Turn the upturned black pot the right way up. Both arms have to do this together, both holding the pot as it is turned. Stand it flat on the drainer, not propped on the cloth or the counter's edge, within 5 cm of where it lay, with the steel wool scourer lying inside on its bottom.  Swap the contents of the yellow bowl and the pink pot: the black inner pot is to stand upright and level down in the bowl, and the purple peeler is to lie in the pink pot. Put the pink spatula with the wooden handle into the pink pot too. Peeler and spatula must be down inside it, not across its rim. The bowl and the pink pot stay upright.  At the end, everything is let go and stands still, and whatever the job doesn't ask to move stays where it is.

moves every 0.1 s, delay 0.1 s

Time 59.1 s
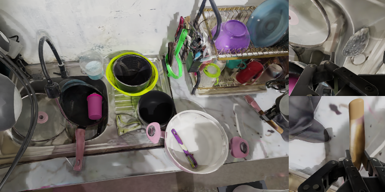C564 R640683320499600500417500444025e622535239 L371694375512599506451501587082e418574280

R494448496 L503527504
R490429493 L504531506
R468430484503502503490 L505529507502500497500
R448439476504504503490 L504525508503499497500
R428461467504505502490 L503522510503499496500
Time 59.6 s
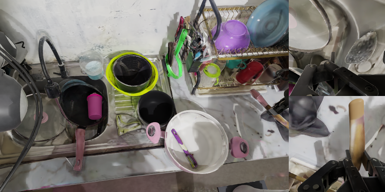C564 R636666319500600498416499445025e624536223 L372702374510599504452501588082e419577282

R417481461503505502490 L502520510503499496500
R412495457502506502490 L502514511503500496500
R410501457501506503490 L501510511503500496500
R409502458500506504490 L501505512503500496500
R410501459500506504490 L501503512503500496500
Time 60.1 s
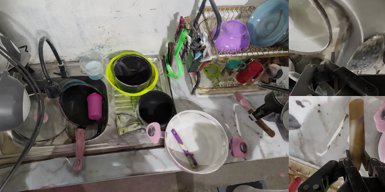C564 R608659309502600501413502451025e626542203 L373707374510599504451501587082e418580283

R411500459500506504490 L501503511503500496460
R413500459500507503490 L501504510503500496460
R416509460499507503490 L500504508503500497460
R419518461498507503490 L500503505502501498460
R438543470498505503490 L500502503501501499460
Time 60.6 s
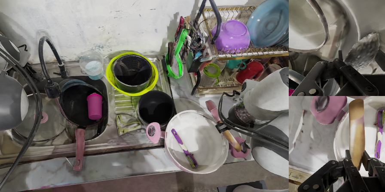C564 R576659297501600502409502459025e629543203 L373708376513599507450501587055e417581284

R456566479498503502490 L501501501500501500460
R476578487497502501490 L502500500500501500460
R488580491496502501490 L502500499500500500460
R494568494495502501490 L500489498500500500460
R496555496496501500490 L498479497500500500460
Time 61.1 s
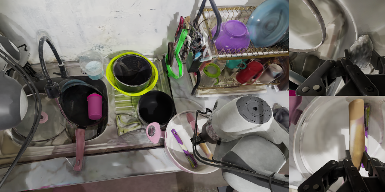C564 R562679292500600504408501461025e617536222 L373708377514599508451500587039e416581284

R497544498497501500490 L496463495
R497537500 L494449492
R498525502499501501516 L494445488
R499516502499501500516 L495447485497500500490
R499508502500501500516 L498463482496500501490
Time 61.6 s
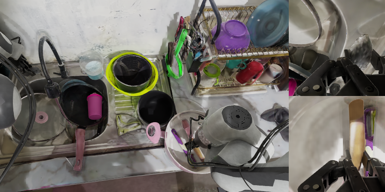C564 R561694290500600500408500461031e603534241 L370695380515598511452498588039e415577281

R499503503500501500509 L501479482496499501490
R500488503 L502491482496499501490
R501474503 L502496483495498501490
R502450502 L502496484496499501490
R502429502 L502495485496499502490
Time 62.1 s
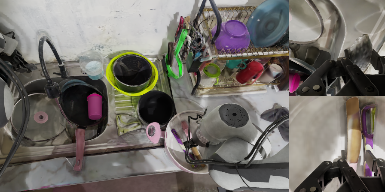C564 R561692291501600500408500462040e604535240 L370691379515598510452498588039e415573279

R505412504 L502494488497499501490
R508403504501499503500 L503494491
R523415515501498504500 L502495495
R537431527500498505500 L500497497
R552457539499498504500
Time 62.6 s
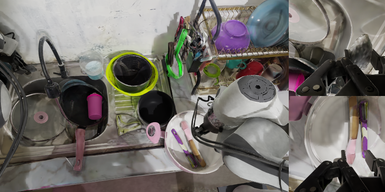C564 R563664297502600501407502464040e622537216 L371689376514599508452500587039e416571278

R560477547499497502500 L498501500
R553491543498497501500 L499502501
R543497536497496500500 L499502502
R525500522497496500500 L499501502
R512502511497496500500 L499501502
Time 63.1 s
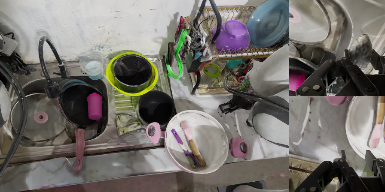C564 R583654313499600503406500465040e625539210 L371689375514599507451501587039e416570278

R504502504497496500500 L499501502
R501502500498496500500 L499501502
R501501499498496500500 L499501502
R501501499499497500500 L499501502
L499501502
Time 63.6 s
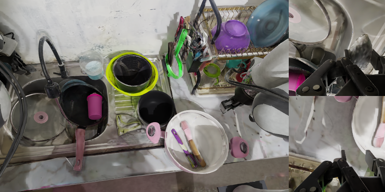C564 R585655315499600501407500463040e623538213 L371689375514599507451501587039e416570278

L499501502
L499501502
L499501502
L499501502
L499501502
